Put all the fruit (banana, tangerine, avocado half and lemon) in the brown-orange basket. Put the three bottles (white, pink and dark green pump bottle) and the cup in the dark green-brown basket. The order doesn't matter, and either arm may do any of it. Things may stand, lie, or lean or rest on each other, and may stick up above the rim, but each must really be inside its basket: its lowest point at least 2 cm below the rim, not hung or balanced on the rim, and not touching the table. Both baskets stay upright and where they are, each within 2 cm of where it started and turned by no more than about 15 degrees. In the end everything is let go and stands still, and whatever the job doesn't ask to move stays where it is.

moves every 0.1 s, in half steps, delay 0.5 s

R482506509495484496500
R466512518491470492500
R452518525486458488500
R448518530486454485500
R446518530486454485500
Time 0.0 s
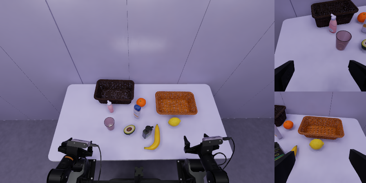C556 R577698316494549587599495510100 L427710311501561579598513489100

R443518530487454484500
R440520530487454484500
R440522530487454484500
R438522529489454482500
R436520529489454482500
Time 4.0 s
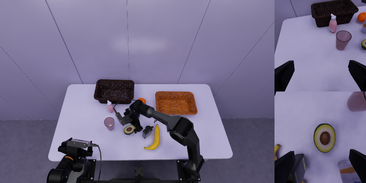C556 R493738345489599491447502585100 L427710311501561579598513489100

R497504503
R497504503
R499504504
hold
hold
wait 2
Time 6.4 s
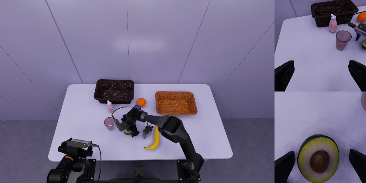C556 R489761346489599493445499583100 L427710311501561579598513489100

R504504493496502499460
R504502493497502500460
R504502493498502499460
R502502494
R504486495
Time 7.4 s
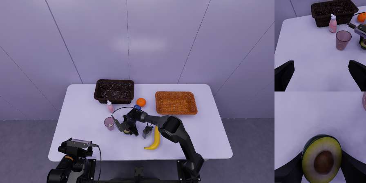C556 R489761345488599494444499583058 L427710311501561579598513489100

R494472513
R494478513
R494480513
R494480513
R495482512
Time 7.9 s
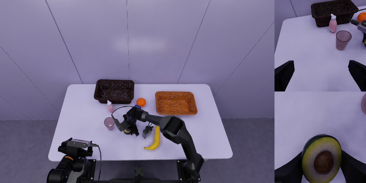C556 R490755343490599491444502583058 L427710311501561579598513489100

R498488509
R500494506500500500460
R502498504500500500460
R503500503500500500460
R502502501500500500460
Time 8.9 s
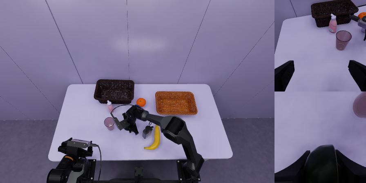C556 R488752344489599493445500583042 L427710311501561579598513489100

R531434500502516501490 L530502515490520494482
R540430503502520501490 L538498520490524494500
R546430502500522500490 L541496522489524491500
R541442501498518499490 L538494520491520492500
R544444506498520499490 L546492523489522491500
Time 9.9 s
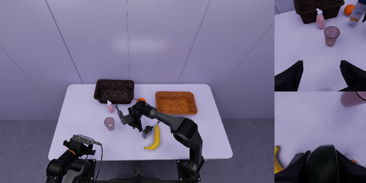C556 R496735346485599497456497590040 L434713315515569570595508471069

R572494535496524499490 L571490524490522497500
R571504540496522499490 L569492524491518498500
R567512544496520499490 L567492523493516499500
R562516548494518500490 L566492525493516502500
R558520549494516500490 L568492522493516502500
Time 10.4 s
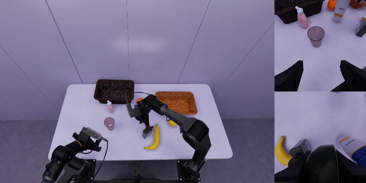C556 R508724351484599500471496596040 L445713319530577557588502452069

R555524550493516499490 L568494522496516502500
R552530553494516498490 L570494520496514502500
R550532556496516499490 L570494520496514502500
R549534557497514500490 L571494518495514503500
R549534557497514500490 L571496518496514505500
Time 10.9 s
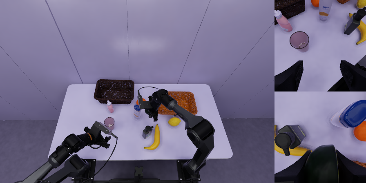C556 R522724359485599501486497599040 L457714322535581546581498442069

R549534560497514500490 L571496516497512503500
R546536563499514502490 L571498516497512503500
R546538563500514503490 L569500517497512503500
R545540562500514503490 L571498516497512503500
R542542562500516503490 L572498514497512503500
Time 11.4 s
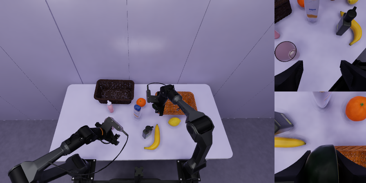C556 R534729370487599500498500600040 L470714325536585538575498433069

R542544562500516503490 L573498513497512503500
R540548561500514503490 L571500513497512503500
R539554559502514501490 L569502512498512506500
R533562554503512503490 L569506509498512506500
R527568549503512503490 L566508506496512507500
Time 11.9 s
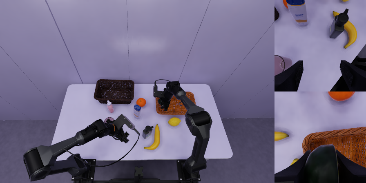C556 R546736383488599501511501599040 L484716329534589530568498427069

R517570538502508501490 L563512506496512507500
R509568529 L562514508496512507500
R500546518 L543508502499508504500
R498538512 L537512500497506503500
R495532509 L534514500497506503500
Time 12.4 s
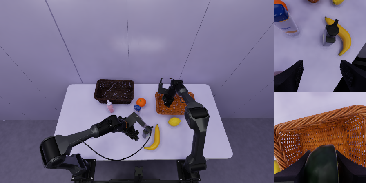C556 R555744393488599502520501598040 L497717331533591526563499423069

R495532506 L537516503497506503500
R496528502 L527510499499506502500
R496524499 L518512497
R496522499 L515512497
R496522499 L515514497
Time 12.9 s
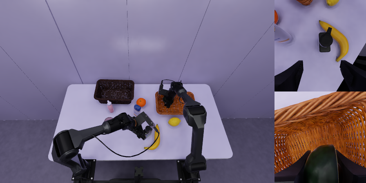C556 R558755397488599503524500597040 L507721333531592522559500419069

R496522499 L517514499
R497520497 L516514500
R497520497 L514516499
R497518497 L511516496
R496518499499500502534 L510512495
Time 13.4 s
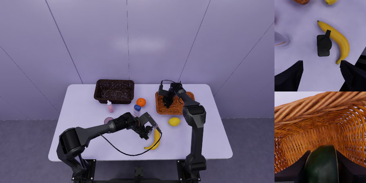C556 R557757398488599504524499597040 L510724334529593521557501418069

R497516497499500502534 L507508495
R497516497499500502529 L507504495
R497516497497500503510 L505502494
R497516497 L505504494
R497512497 L505504494
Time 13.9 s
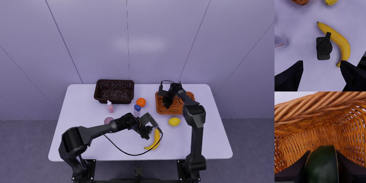C556 R557758398488599504524499597043 L512726335530593521557501418069

R498506499 L505502494
R500504500 L504502495
hold
hold
hold
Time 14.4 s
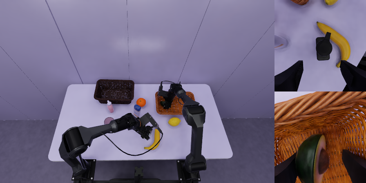C556 R557760398487599503524500597074 L512727335530593521557500418069

hold
hold
L510522506500502500500
L521544513502504501500
L527560515
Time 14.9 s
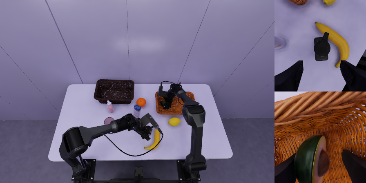C556 R557760398487599503524500597074 L513727334531593521556500417069

L525564516
L522556514
L520550514
L518540513
L515534510
L511524509
L509516508
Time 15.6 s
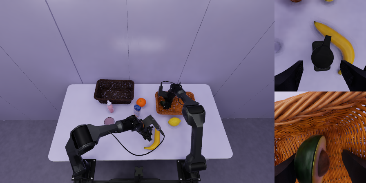C556 R557760398487599503524500597074 L516736336530593520555501416069

L506506508
L503500505
L503496505501500498460
L503494505500500497460
L502494504501500498460
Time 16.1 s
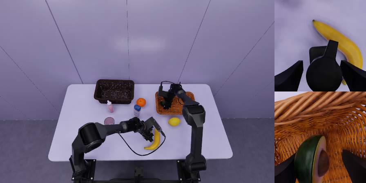C556 R557760398487599503524500597074 L519746338530593520555501416069

L502494504501500498465
L500496506501500498467
L502496504501500498467
L502496504501500498467
L502480504
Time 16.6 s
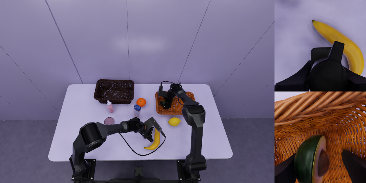C556 R557760398487599503524500597074 L520747338530593520554501416034

L500464503
L500442503
L502420504
L505432504
L503456503
L500478503
L499484502
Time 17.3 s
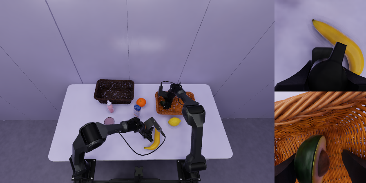C556 R557760398487599503524500597074 L519746338529594519554500416033

L500484503
L500484503
L502486501
L503488503
L502494501
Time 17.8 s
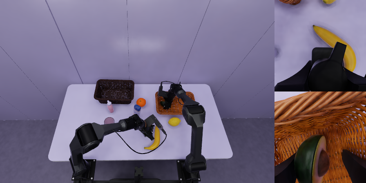C556 R557760398487599503524500597074 L520739338530593520554500416033

hold
hold
hold
L503486524500492497490
L505472549502484494490
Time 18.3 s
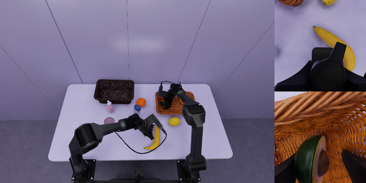C556 R557760398487599503524500597074 L520737338530593520554501416033

L508462567503478490490
L506464576503476490490
L505470575502476491490
L505474575502476494490
L504474572504476493490
L503472574502476491490
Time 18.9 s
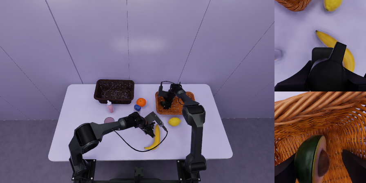C556 R557760398487599503524500597074 L521733342532592522558500419033

L499472575502476491490
L495472577502476491490
L489476577502476494490
L485478576502476494490
L475480573501476498490
